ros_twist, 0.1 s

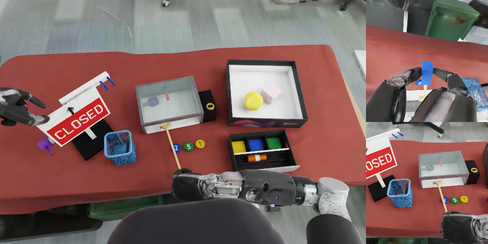R 260 -34 45, 46 18 -87, -20 97 9, 17, tips 19 18 141, 20 61 144, 4 36 88, -12 31 84, -31 31 83. L 438 285 266, 14 -64 -75, 92 37 -14, 31, tips 14 16 141, 13 72 146, 15 37 84, 30 31 80, 47 27 75. Camera 98 -6 766, 46 -7 -89, -16 -99 -1

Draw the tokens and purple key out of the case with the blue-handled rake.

right_twist: {linear: {x: 0.011, y: 0.001, z: 0.004}, angular: {x: 0.00, y: 0.00, z: 0.00}}
right_gripper: {position: 0.000}
right_thumb: {thumb_x: 0.000, thumb_y: 0.000, thumb_z: 0.000}
right_index: {index_x: 0.000, index_y: 0.000, index_z: 0.000}
right_middle: {middle_x: 0.000, middle_y: 0.000, middle_z: 0.000}
right_ring: {ring_x: 0.000, ring_y: 0.000, ring_z: 0.000}
right_little: {little_x: 0.000, little_y: 0.000, little_z: 0.000}
left_twist: {linear: {x: 0.000, y: 0.000, z: 0.000}, angular: {x: 0.00, y: 0.00, z: 0.00}}
left_gripper: {position: 0.035}
left_thumb: {thumb_x: 0.000, thumb_y: 0.000, thumb_z: 0.000}
left_index: {index_x: 0.000, index_y: 0.000, index_z: 0.000}
left_middle: {middle_x: 0.000, middle_y: 0.000, middle_z: 0.000}
left_ring: {ring_x: 0.000, ring_y: 0.000, ring_z: 0.000}
left_little: {little_x: 0.000, little_y: 0.000, little_z: 0.000}
